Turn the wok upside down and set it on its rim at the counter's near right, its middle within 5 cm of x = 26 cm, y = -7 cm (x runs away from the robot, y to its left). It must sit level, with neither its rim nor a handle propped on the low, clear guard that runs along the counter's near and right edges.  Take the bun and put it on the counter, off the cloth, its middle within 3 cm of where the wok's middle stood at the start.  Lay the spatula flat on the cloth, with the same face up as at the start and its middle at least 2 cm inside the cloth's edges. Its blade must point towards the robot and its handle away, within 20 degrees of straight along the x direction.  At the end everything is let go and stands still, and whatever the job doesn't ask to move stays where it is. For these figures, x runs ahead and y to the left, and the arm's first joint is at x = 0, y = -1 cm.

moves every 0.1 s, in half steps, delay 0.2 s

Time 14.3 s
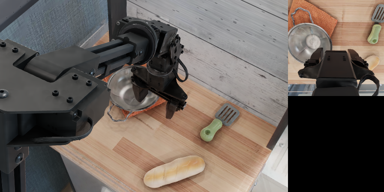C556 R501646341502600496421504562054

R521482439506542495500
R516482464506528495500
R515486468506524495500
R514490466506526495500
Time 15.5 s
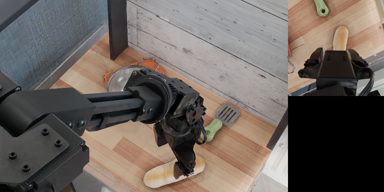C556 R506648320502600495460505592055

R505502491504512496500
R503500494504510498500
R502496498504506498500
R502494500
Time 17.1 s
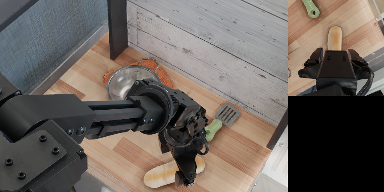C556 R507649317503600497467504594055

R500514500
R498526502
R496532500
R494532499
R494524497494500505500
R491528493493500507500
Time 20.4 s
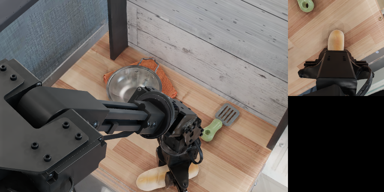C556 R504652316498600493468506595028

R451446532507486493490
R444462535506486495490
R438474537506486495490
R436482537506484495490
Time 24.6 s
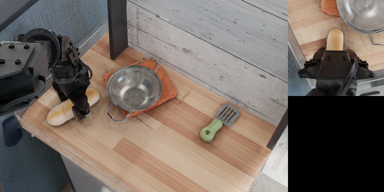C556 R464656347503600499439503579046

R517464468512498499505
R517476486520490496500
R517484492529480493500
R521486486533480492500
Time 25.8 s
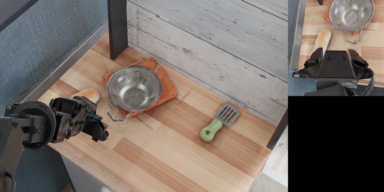C556 R472649338514583554418480553055

R524494497523500471500
R515500494512502483500
R511506493506502485500
R515506494512502479500
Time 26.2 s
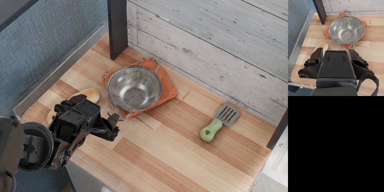C556 R477645339528564571413484548055

R513508494510502481500
R513512492508502479500
R517508494509504475500
R513512492506504481500
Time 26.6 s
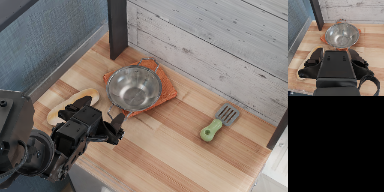C556 R480644339536552577412490547055

R505512493501502492500
R503510494
R504506496
R504506498
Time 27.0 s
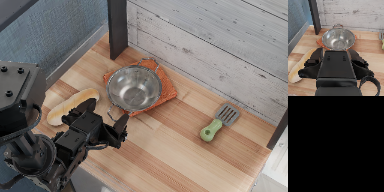C556 R482645339542543580412497548055

R504504498
R502504498
R502504498
hold
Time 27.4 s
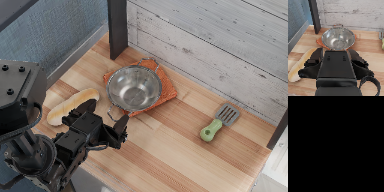C556 R482645338542543580412497548055

hold
hold
hold
R507508511
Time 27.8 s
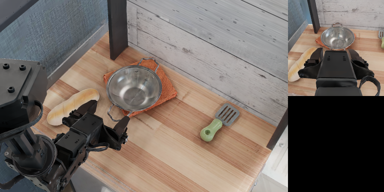C556 R482646338543544579413497549055

R510516521
R513518523
R512514519
R512510517
R512508515
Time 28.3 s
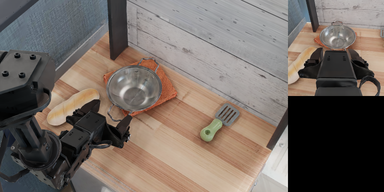C556 R483649341543545578413498549055

R510506515
R510506515
R508504515
R507502511
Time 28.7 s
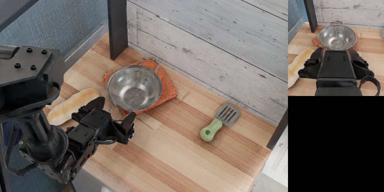C556 R485651343544545578413498549055

R505502508
R503500506500498500460
R502500504500498500460
R502500504500498500460
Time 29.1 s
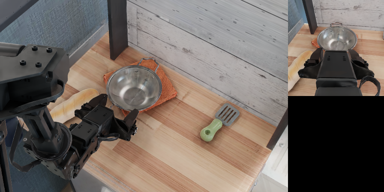C556 R486651345544544578413498550048

R502500504500500500464
R500498504500500500464
R502500502500500500464
hold
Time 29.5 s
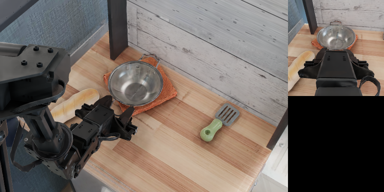C556 R486651345543544579413498549037

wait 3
R500462500500496500490
R500424500500492500490
R504414498488486499490
R508410499483482496490
R516416498481482492490
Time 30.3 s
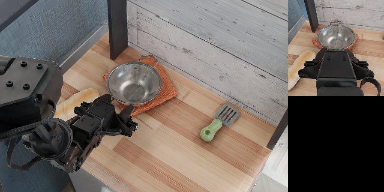C556 R485648344539553576411501545037

R518422500481484490490
R518430498481484488490
R518438496479486490490
R517446492477488491490
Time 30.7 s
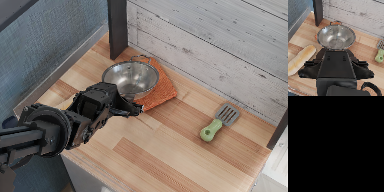C556 R487638341529569566405513529037

R519448492477488489490
R517454490475488489490
R519456490473488489490
R519462488471490489490
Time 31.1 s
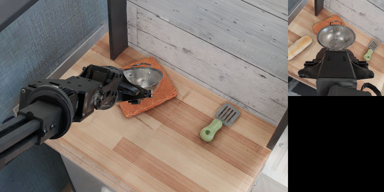C556 R490632337527582550404523514037

R521466486472490487490
R520472484470490487490
R520478484468492487490
R520486484466492488490
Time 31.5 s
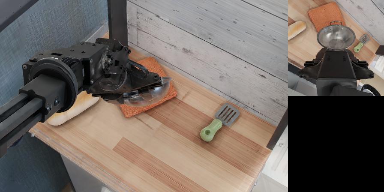C556 R494626333530590531405531501037

R518490484466490488490
R516498484462490488490
R516500484462490488490
R514502484462488488490
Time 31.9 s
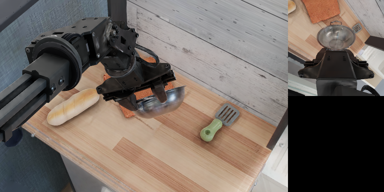C556 R499622328538592510409539489037

R512502485463488490490
R513504487463486490490
R513504487461488490490
R511506487461488492490
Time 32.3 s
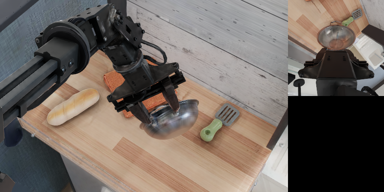C556 R503622323545588488413541473037

R509508489461488492490
R509510489461490492490
R509512491459490495490
R509514491459490495490
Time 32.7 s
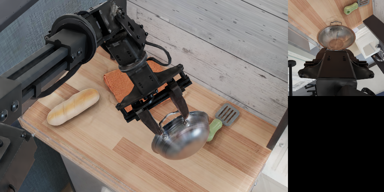C556 R507622320552579467418536457037

R507514491461490494490
R505518491459490493490
R505520493459490493490
R502522496461490494490
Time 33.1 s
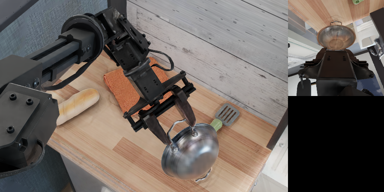C556 R509624317558565450422526444037

R500518498465490494490
R498514500473490495490
R498514500477492495490
R498514500477492495490
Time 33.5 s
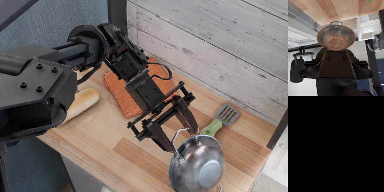C556 R511627316563548439426515435037

R496516500475492495490
R496512502479492496490
R496508502488494499490
R496502502
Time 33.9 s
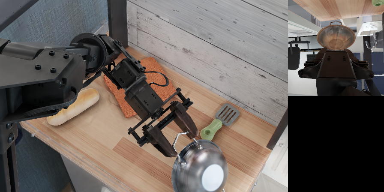C556 R511629316567536435429508430037

R496498502
hold
R496498502
hold
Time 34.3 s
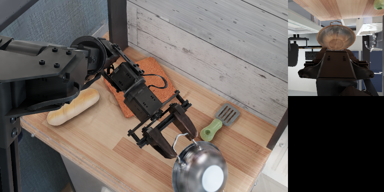C556 R511630316568534435430506429037

hold
hold
hold
R496508500
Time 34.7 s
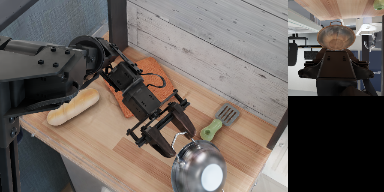C556 R511630316569534436430506429037

R494518503
R485530510
R480538516504502500490
R474548523506500503490
R474554523507500505490
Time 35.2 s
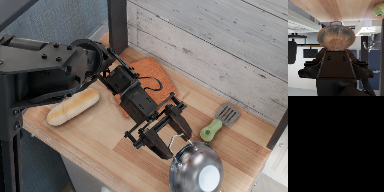C556 R510632317570531435431504428037

R480544516507500505490
R485546514509500507490
R487546512511502509490
R487548512511502509490
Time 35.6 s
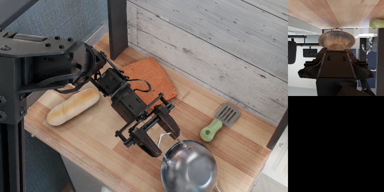C556 R506638321570531436431505427037

R491538507509502507490
R492532505509502507490
R494530505509502507490
R494530505509502505490
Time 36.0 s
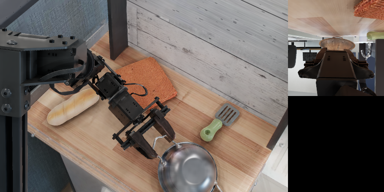C556 R505644322569535437432505427037

R494530505509502505490
R494528505509502507490
R492526505509504507490
R492524505509504505490
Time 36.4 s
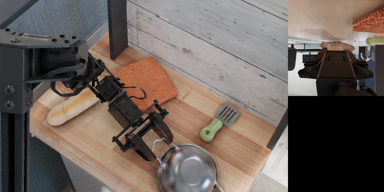C556 R504647323569537438432505427036

R494518503506502503515
R496516502506502503515
R496512502506502503513
R496506500504504504500
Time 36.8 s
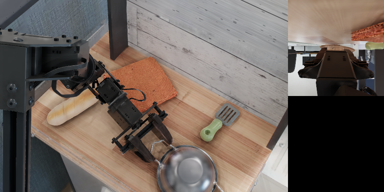C556 R504650323568539438432505427043

R496506500504504502500
R496506502504502502500
R498504502
hold
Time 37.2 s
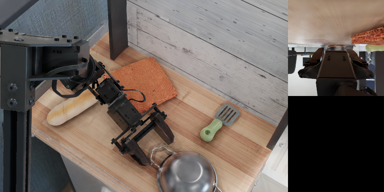C556 R504651323568540438431505428050

hold
hold
hold
R493480507510500499500
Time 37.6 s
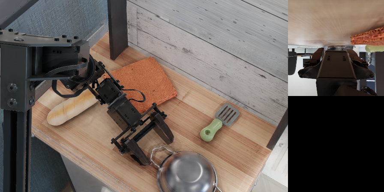C556 R504651324567541439431505428050

R485458514518498498500
R492458517522510500500
R500462518526526501500
R514472515526532501500
R523474509526534499500
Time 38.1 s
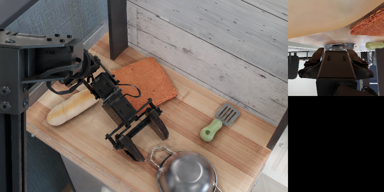C556 R501649325564547439428509431050

R527476507526536499500
R527476507528536501500
R529478507530534501500
R531480507532532498500
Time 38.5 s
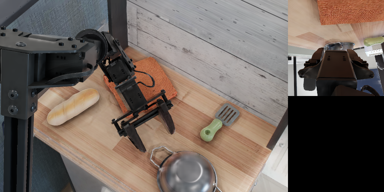C556 R503648327550558436415517450050

R531482507532530496500
R531482507532530496500
R529482507534530496500
R531482507534530496500
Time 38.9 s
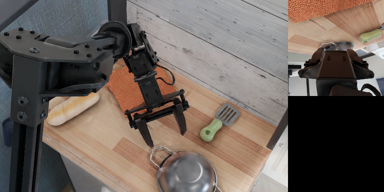C556 R506648328536569438407524473050

R531482507532530496500
R531480509532530496500
R531482507532530498500
R531482507532532498500
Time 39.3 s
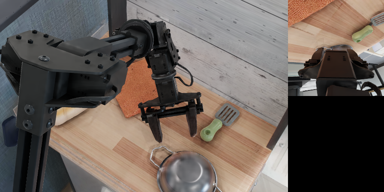C556 R510649329525581446404527497050

R533482506530532497500
R533480506530530497500
R531482505530530499500
R533482504530532499500
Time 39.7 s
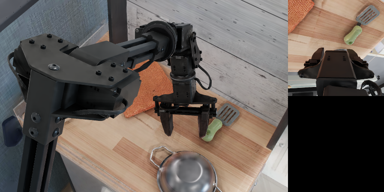C556 R513650331514590458406525522050

R533482504530532499500
R533482504530532497500
R525480503520520496500
R522482500518516496500
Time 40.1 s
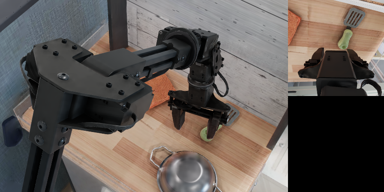C556 R517651333505596474412517545050

R520486502520520496500
R520484502520520496500
R518488498520520498500
R516492498520522498500
